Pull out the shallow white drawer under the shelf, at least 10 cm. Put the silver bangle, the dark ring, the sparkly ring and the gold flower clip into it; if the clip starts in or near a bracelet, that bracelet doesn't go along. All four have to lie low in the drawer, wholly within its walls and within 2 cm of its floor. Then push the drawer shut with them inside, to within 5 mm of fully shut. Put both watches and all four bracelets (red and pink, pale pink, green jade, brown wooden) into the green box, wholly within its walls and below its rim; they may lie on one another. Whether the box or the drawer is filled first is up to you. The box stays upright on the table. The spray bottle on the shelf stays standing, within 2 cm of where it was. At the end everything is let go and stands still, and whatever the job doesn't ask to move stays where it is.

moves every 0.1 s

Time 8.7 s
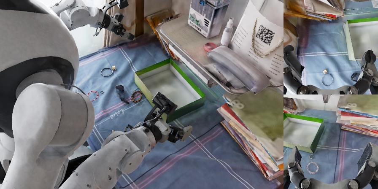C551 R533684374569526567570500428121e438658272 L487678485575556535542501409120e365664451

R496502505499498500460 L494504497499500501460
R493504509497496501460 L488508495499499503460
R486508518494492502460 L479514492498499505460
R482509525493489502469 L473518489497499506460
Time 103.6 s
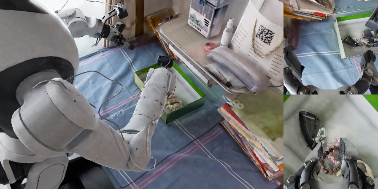C551 R528728446514578560597500477032e492672335 L489682474579553531536500407119e361660454

hold
hold
hold
hold
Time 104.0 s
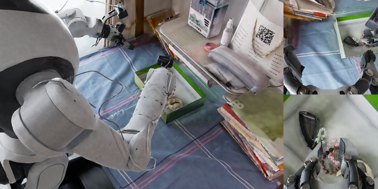C551 R528728446514579560597500477032e492672335 L489682474579553531536500407119e361660454

R500498501502500499500
R500495501504500499500
R500488500509500498500
R500482499513500497500
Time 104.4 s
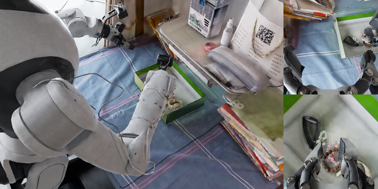C551 R528724447516572567597500477032e491673331 L489682474579553531536500407119e361660454

R488471492512500497500
R476461486509500498500
R467459481506499498540
R465463476504500499540
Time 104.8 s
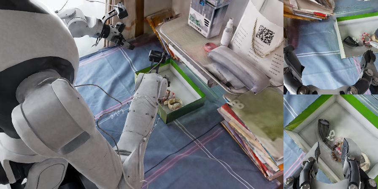C551 R519710441518564575597500477054e487676318 L489682474579553531536500407119e361660454

R467465471506500498540
R471464469510499497540
R481473474508500498540
R488480481506500499530
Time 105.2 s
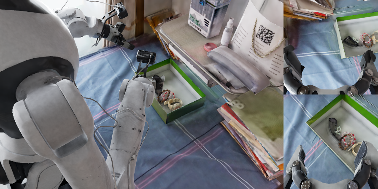C551 R510697430519555581597500477111e482676304 L489682474579553531536500407119e361660454

R495489491504500499514
R498497496
hold
hold
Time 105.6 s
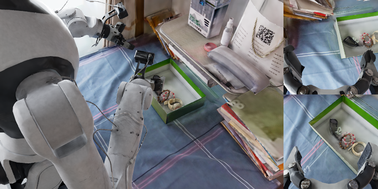C551 R509696428519553583597500477120e481676301 L489682474579553531536500407119e361660454

hold
hold
hold
hold
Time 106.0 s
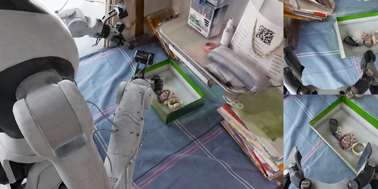C551 R509695428519553583597500477120e481676301 L489682474579553531536500407119e361660454

hold
hold
hold
hold
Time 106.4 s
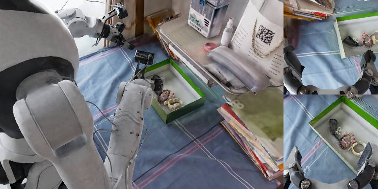C551 R509695428520553583597500477120e481676301 L489682474579553531536500407119e361660454

hold
hold
hold
hold
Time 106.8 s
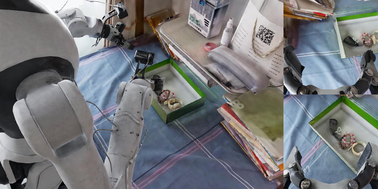C551 R509695428520553583597500477120e481676301 L489682474579553531536500407119e361660454

done
